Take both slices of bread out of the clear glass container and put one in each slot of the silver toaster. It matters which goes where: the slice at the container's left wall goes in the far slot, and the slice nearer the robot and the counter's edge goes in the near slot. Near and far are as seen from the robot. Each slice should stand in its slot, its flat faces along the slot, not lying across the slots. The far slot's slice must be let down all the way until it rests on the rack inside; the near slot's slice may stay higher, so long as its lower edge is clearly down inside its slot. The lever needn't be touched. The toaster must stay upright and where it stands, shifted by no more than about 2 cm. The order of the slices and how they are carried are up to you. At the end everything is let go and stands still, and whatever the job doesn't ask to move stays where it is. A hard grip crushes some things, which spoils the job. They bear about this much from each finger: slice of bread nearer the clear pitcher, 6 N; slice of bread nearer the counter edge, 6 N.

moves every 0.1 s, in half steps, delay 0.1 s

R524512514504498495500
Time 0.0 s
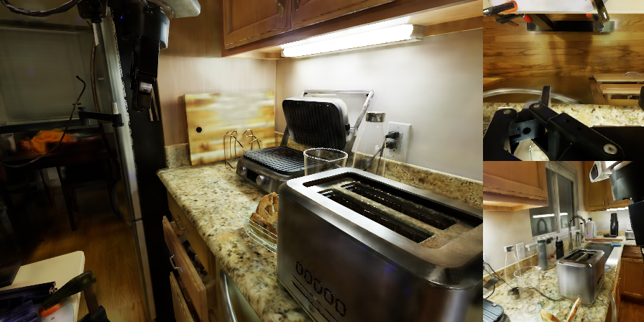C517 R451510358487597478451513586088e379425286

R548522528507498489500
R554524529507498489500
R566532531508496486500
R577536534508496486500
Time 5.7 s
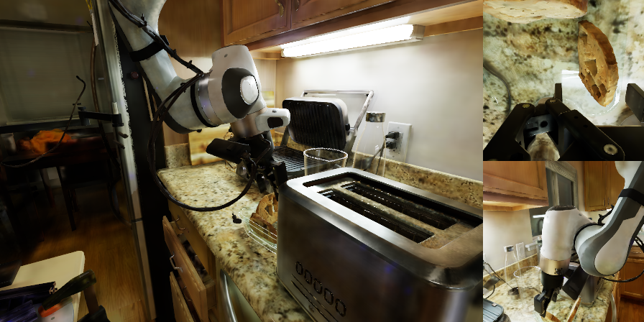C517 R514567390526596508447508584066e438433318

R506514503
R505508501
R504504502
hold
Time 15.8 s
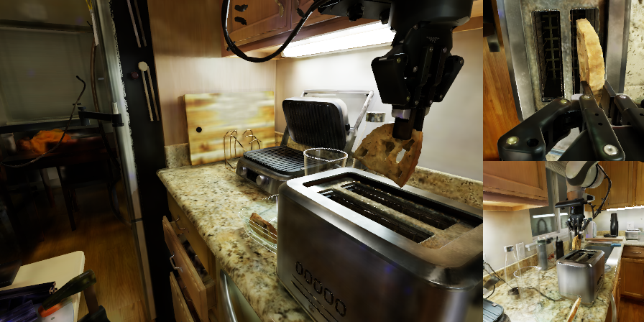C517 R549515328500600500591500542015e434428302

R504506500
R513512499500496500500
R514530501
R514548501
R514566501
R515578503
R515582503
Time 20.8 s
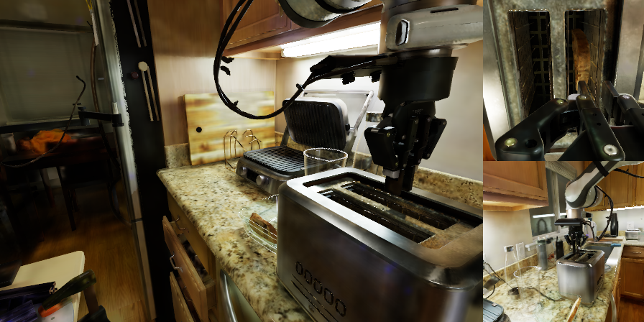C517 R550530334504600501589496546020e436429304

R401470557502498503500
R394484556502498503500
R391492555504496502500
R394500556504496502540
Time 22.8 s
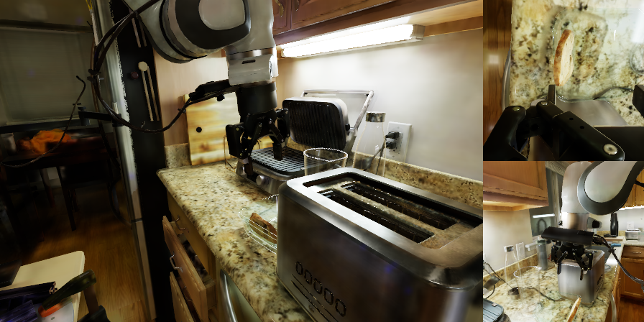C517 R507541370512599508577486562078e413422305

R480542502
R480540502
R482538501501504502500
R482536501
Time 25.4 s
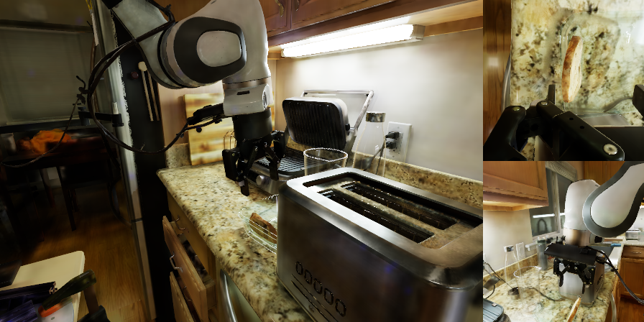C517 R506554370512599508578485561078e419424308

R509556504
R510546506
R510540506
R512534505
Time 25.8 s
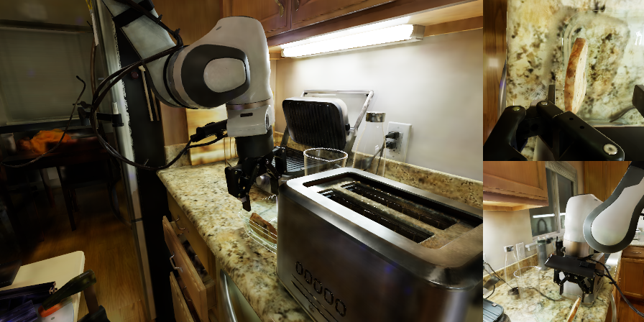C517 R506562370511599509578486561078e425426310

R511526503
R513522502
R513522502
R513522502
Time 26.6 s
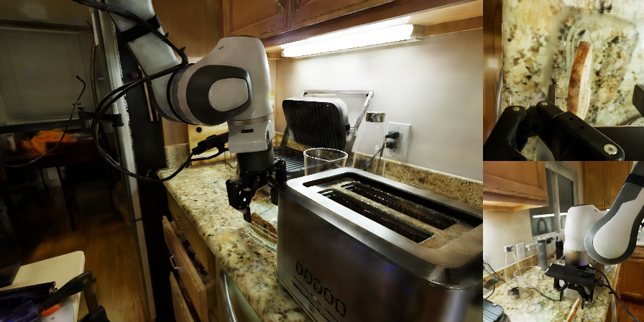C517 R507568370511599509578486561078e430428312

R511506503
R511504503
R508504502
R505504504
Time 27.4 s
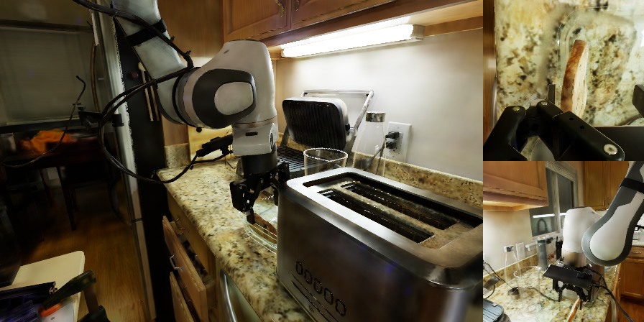C517 R508569371511599509579486560078e432428312

hold
hold
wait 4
R498498497500500500460
R498498497500500500460
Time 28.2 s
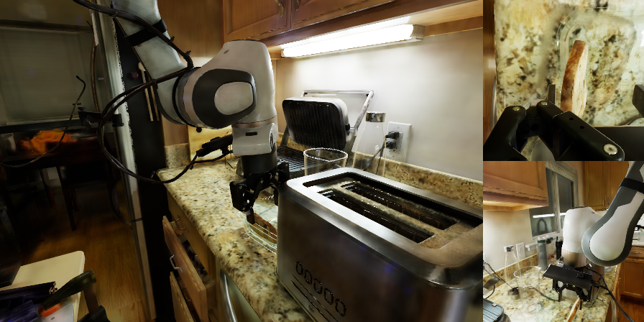C517 R508569371511599509579486560076e432428312

R498498497500500500460
R498498497500500500460
R498498497500500500460
R498498497500500500468
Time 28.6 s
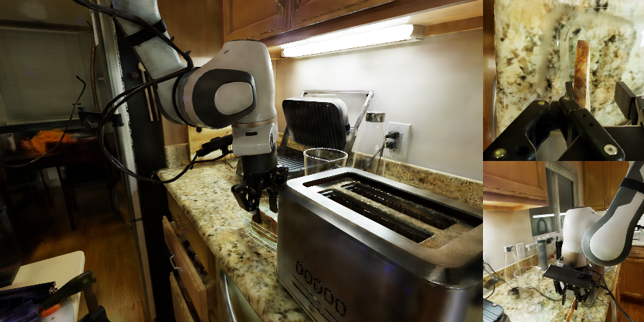C517 R508569371511599509579486560032e432428312

R498498497500500500478
R498498497500500500488
hold
hold
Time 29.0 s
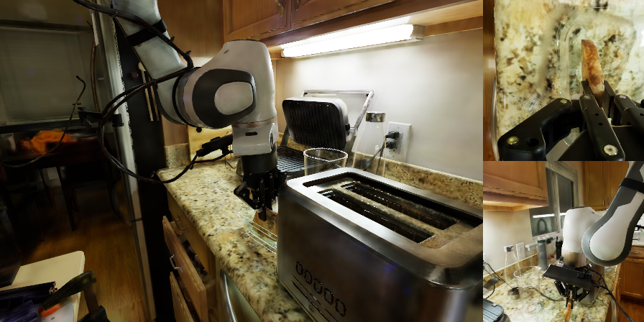C517 R508568371511599509579486560014e432428312

hold
hold
hold
hold
hold
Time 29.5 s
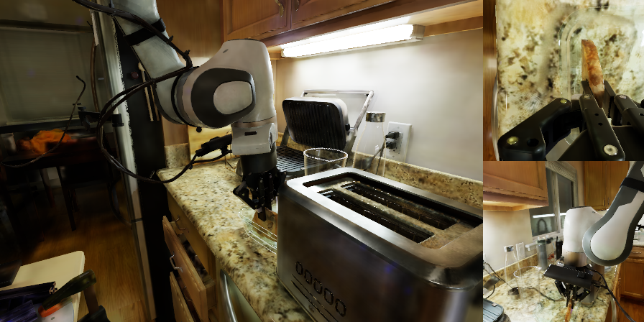C517 R508568370512599509579486560015e430428312

hold
R498482501
R497462499
R495428499
R493402500
R491384500
R492376502
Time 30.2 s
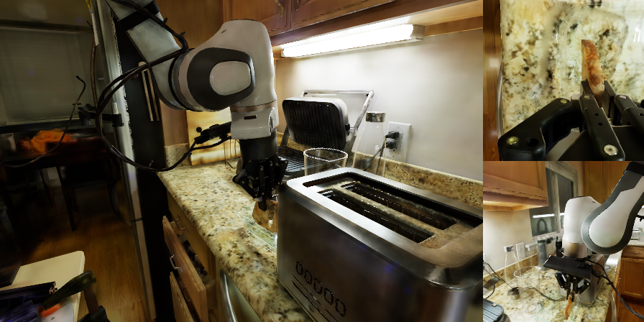C517 R508555369512599508579486559015e422425308

R493380504
R497386506
R498424508
R499458510
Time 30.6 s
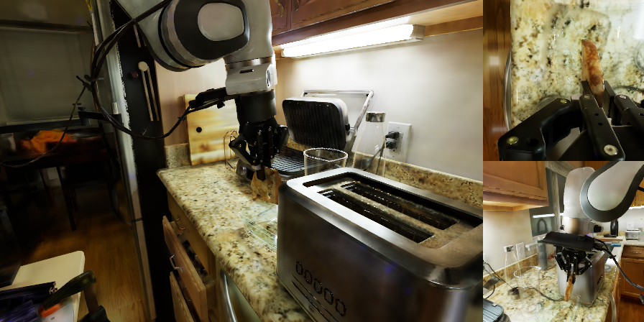C517 R507540369513599508579485559015e413422305

R500486512
R501500513500496504500
R501504513500496504500
R505502513
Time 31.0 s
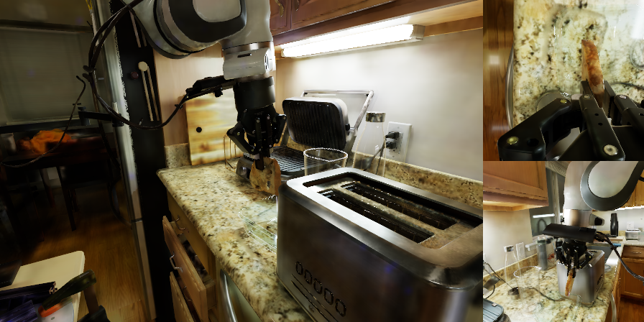C517 R506538369512599508579486560015e410422304

R507502512
R508502507
R506504503
R503502501
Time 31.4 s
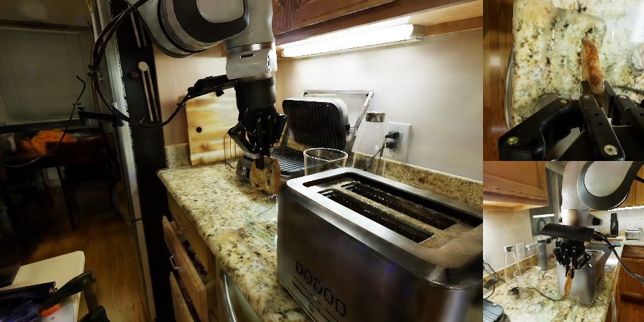C517 R507538370511599508578486561015e411422305

hold
hold
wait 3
R499462494499504503500
R497426490499506503500
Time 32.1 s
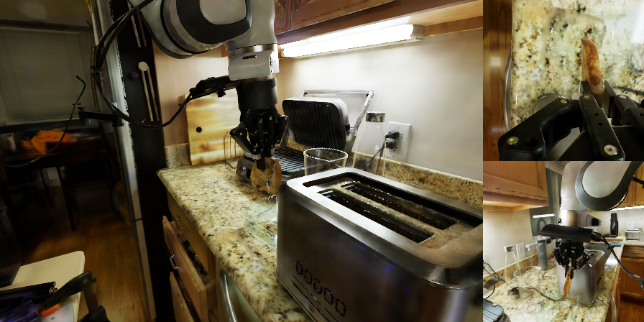C517 R507538370510599508579487561015e411422305

R507386475498508504500
R516360459498510504500
R536366431496510505500
R554384409497510506500
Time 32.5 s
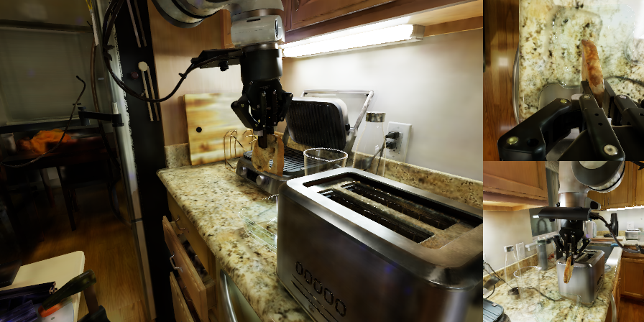C517 R509521366508600506581490557015e407421303

R562424403497510506500
R565460408497508506500
R563482416497508506500
R550496442496504505500
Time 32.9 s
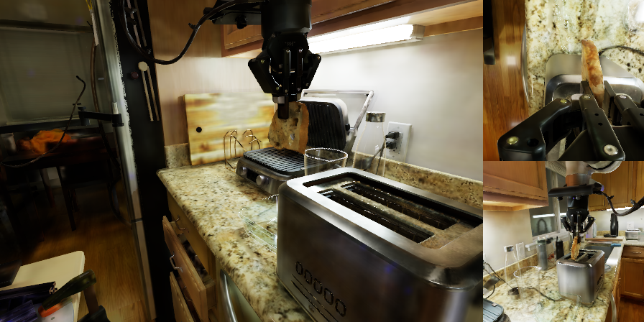C517 R517510351505600504584493554015e406421301

R552504442496504505500
R556508436496504505500
R562510423493506504500
R555508434493504504500
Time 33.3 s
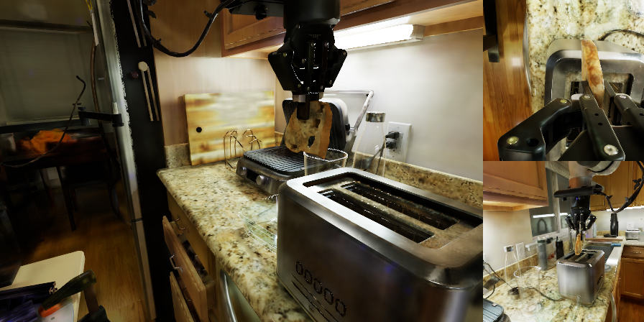C517 R525510342502600504586496551015e411422300

R554512433492504502500
R553512435492504502500
R551514436492504502500
R548512438492504502500
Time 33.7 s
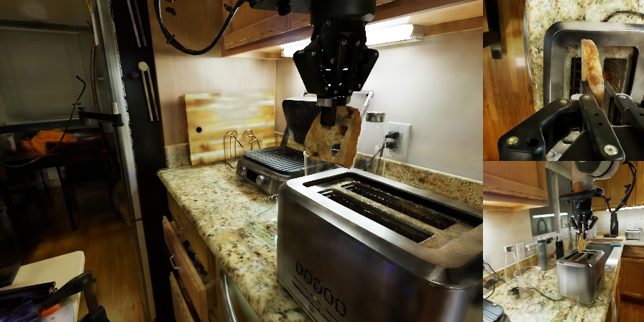C517 R530512335501600504587498549015e415422300

R536510454492502502500
R533510461491500500500
R529508465493500500500
R527508466493500500500
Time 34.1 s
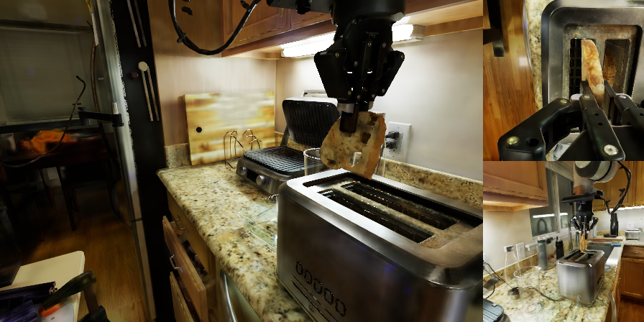C517 R534513330500600503588499548015e419423300

R524508466493500500500
R522508467493500500500
R522508467493500500500
R522508467493500500500
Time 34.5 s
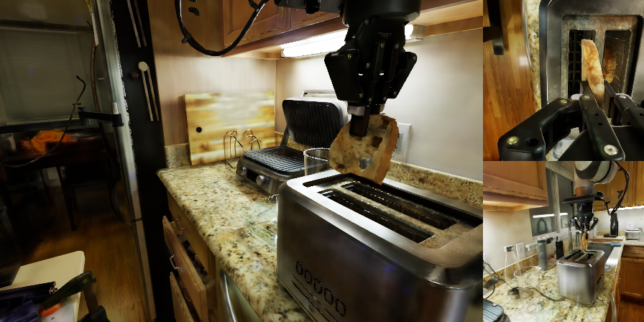C517 R536513327499600503588499548015e421423300

R522506469493500500500
R517506474493500500500
R515504478493500500500
R512504481493500500500
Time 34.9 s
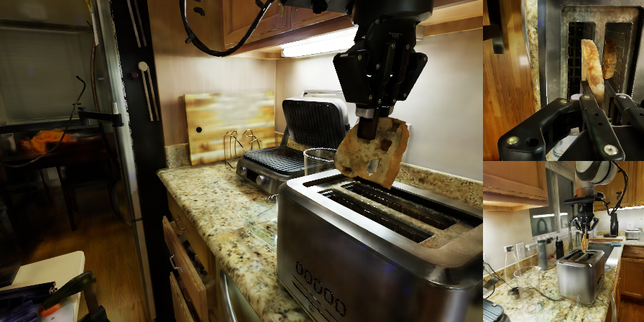C517 R537514325499600503588499548015e422423300

R511504482493498500500
R509504483493498500500
R509504483492500498500
R509504488
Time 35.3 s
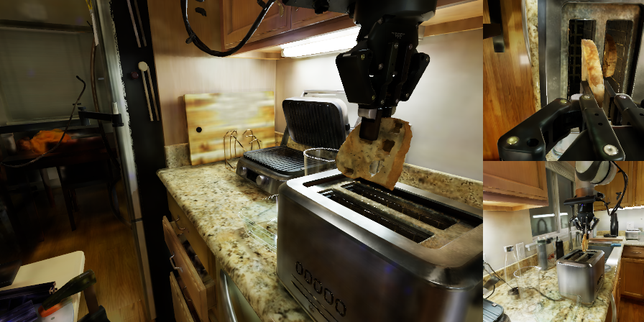C517 R537514324499600501587500549015e422423300

R506502494
R504502500
R502500503
R500500504
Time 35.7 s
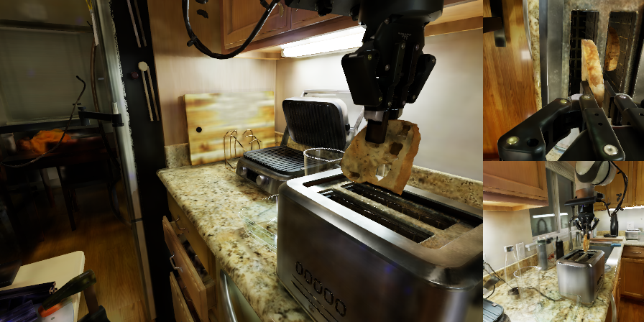C517 R538514323499600500587501549015e423424300

R500500504
hold
hold
hold
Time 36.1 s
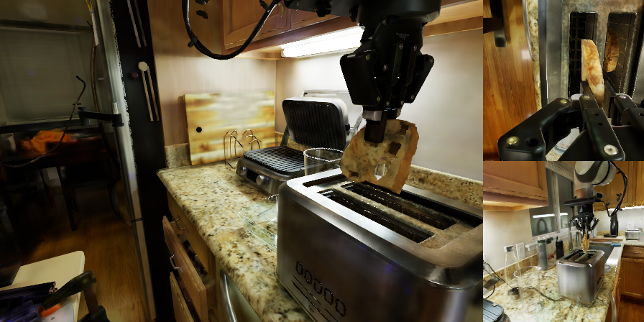C517 R538514323499600499588501548015e423424300

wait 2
R500520500
R500540500
R500562500
R497576499
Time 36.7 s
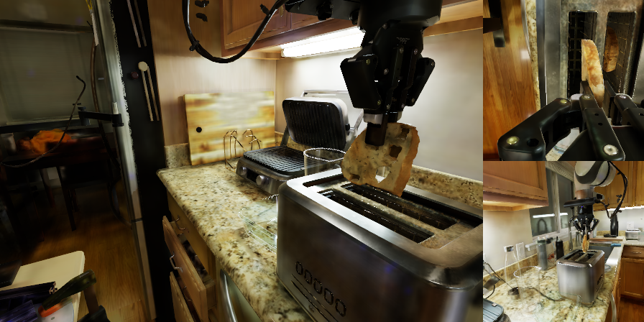C517 R539517323500600500588500548015e424424300

R496582500
R495578499
R495558499
R495550499
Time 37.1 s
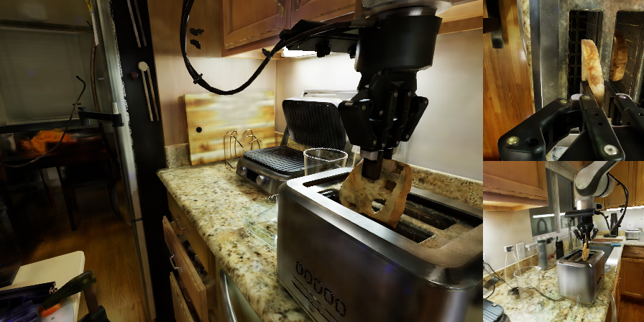C517 R539529323499600499588501548015e427425301

R495542499
R495538499
R493534500
R495528499
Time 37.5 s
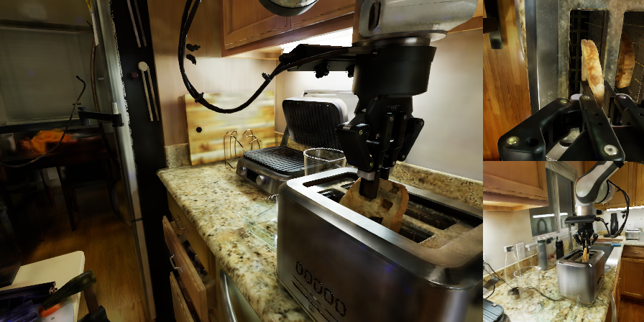C517 R539534323500600500588501548015e429426301

R495524499
R495524499
R494524497
R494526497
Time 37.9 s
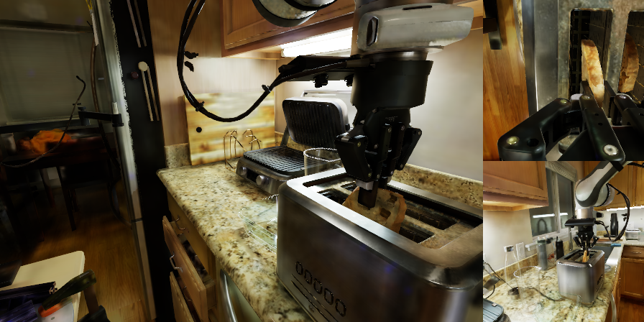C517 R539536324500600500588501548015e430426301

R494522497
R495516499
R495510499
R495508499
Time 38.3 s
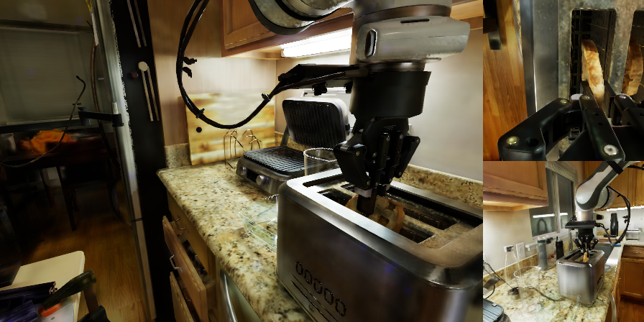C517 R539538323500600500588501548015e430426302

R495506499
R494506497
R494506497
R495502499
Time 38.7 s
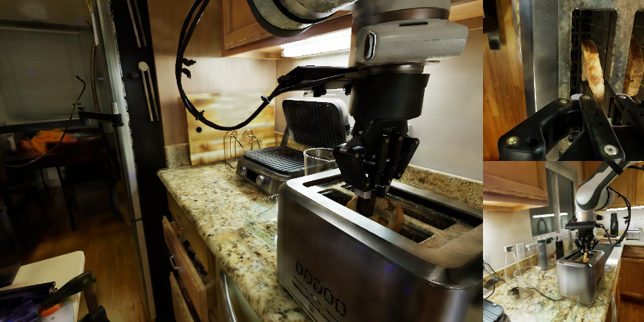C517 R538539323500600500588500548015e430426302

R496500498
R497496499
R497496499
R497496499
R497496499
R497496499
hold
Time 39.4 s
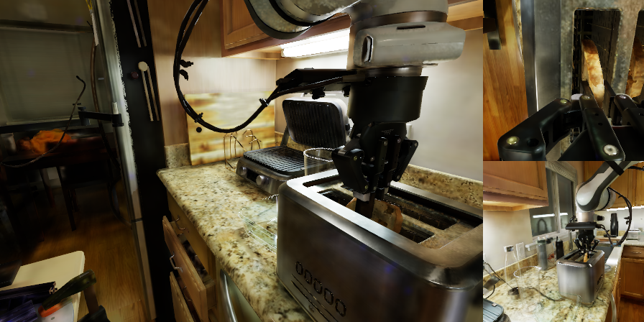C517 R538539323500600500588500548015e430426301

hold
hold
hold
hold
R500502500501500502505
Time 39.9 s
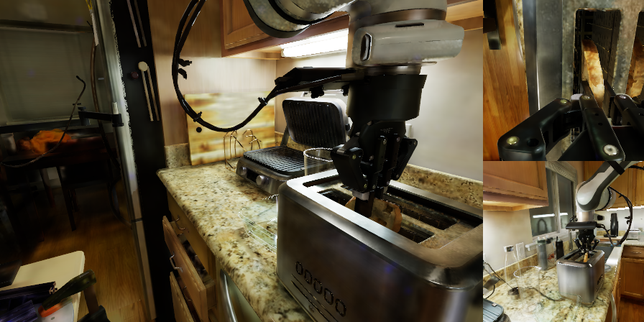C517 R538539323500600500588500548015e430426301

R500500500501500502505
hold
hold
hold
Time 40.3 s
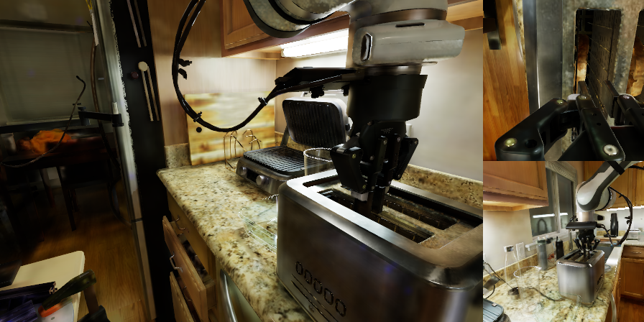C517 R538539323500600500588500548020e430426301

hold
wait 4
R499474503
R499446503
R494414506502500499540
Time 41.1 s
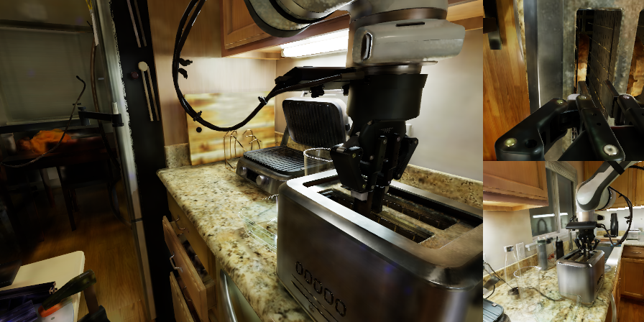C517 R538537323499600499588501548020e428426301

R488390511502500499540
R473384518502500499538
R464388525502500499529
R470424524503500501519
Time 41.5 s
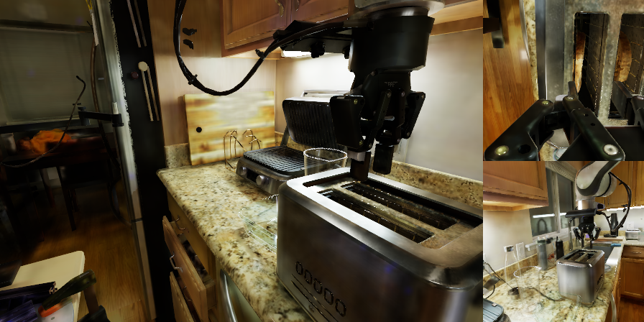C517 R536522324500600499587500549050e423424300

R480458518503502501510
R491486512
R496502509
R499504510
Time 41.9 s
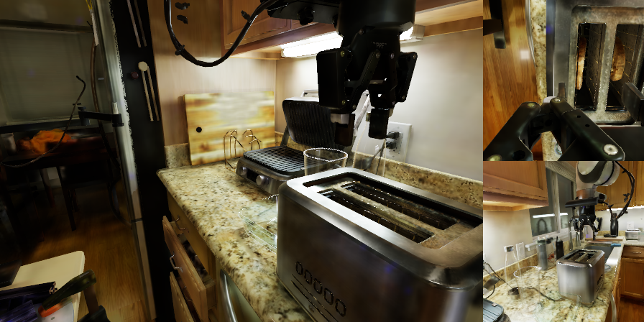C517 R534516325501600500587500549060e419423300

R499504510
R500504509
R501504506
R502502503
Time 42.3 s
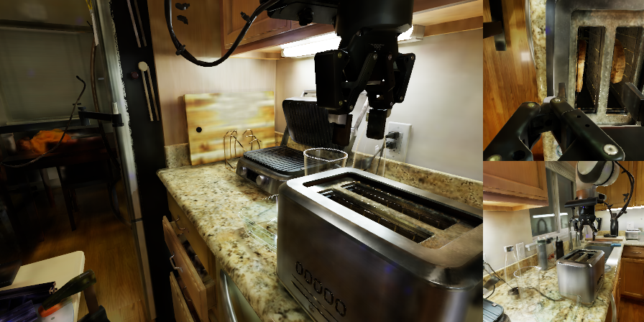C517 R533516326500600500588500548060e419423300

hold
hold
hold
hold
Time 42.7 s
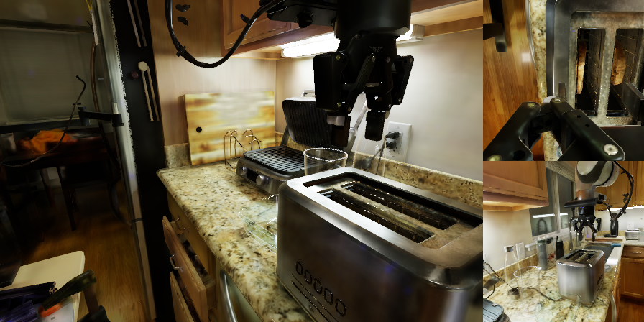C517 R533517326500600500588500548060e419423300

hold
hold
hold
hold
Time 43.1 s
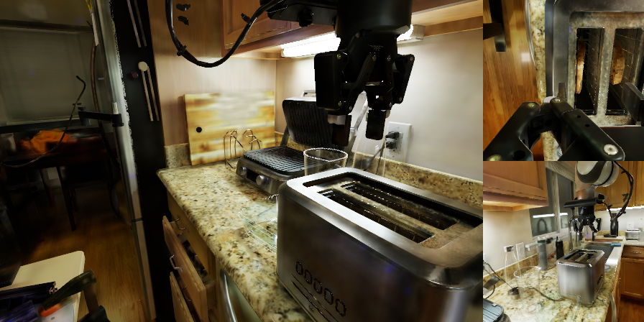C517 R533516326500600500588500548060e419423300

hold
hold
hold
hold
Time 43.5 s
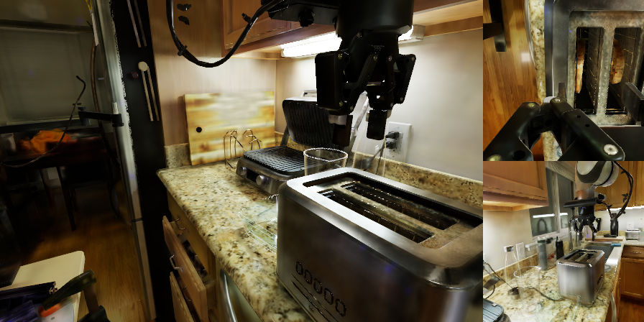C517 R534516326500600500588500548060e419423300

hold
hold
hold
hold
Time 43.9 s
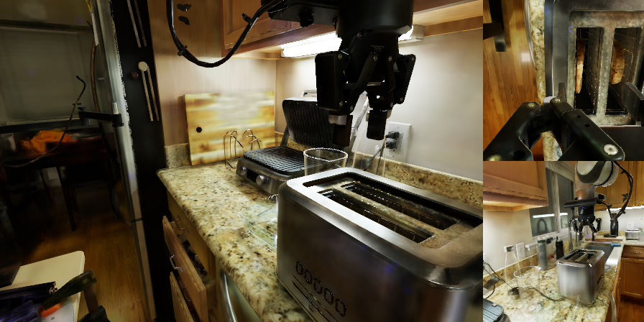C517 R534516326500600500588500548060e419423300

done
